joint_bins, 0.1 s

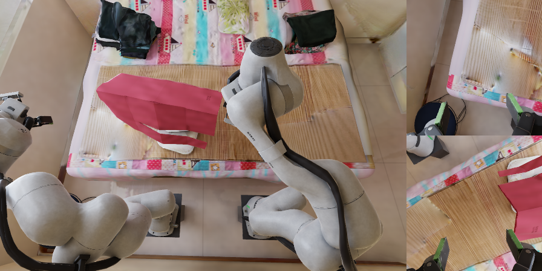R joints 32 -28 -4 -105 -2 77 -132, 335 -116 559, 0 0 -100, 32 95 -1, 88. L joints 14 -22 39 -116 5 122 33, 323 744 475, 36 21 -91, 35 -93 -7, 88. Camera 3 3 1244, 34 4 -94, 2 -100 -3

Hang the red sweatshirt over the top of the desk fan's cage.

done
